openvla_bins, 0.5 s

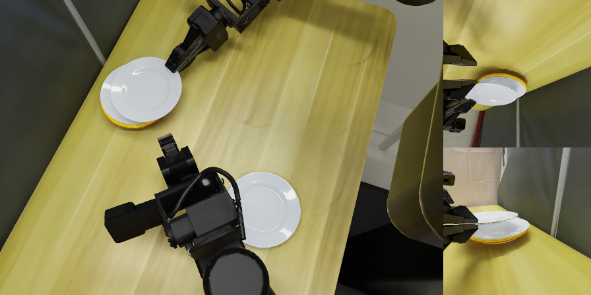R -95 -169 739, -70 71 8, 24 13 96, 2. L -96 -2 660, -34 -49 80, -23 -78 -58, 21. Camera 691, 0 -36 -93

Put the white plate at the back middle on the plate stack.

114 125 129 127 128 131 0 128 128 128 128 128 128 52
